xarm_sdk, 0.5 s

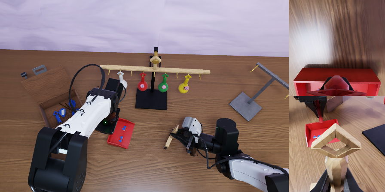R 312 -60 115, 38 87 -32, 91 -42 -6, 14. L 354 190 56, 2 11 -99, 97 -23 0, 14. Camera 66 59 849, 47 -1 -88, 1 -100 2
right.set_servo_cartesian([311.7, -60.3, 114.6, -168.8, -70.7, 54.6])
right.set_gripper_position(122)
left.set_servo_cartesian([353.9, 190.3, 55.9, -179.8, -6.3, 76.9])
left.set_gripper_position(120)

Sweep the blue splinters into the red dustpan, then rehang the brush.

right.set_servo_cartesian([285.8, -143.4, 137.2, -177.3, -73.7, 61.7])
right.set_gripper_position(0)
left.set_servo_cartesian([353.0, 190.4, 52.9, -179.2, -6.6, 77.0])
left.set_gripper_position(0)
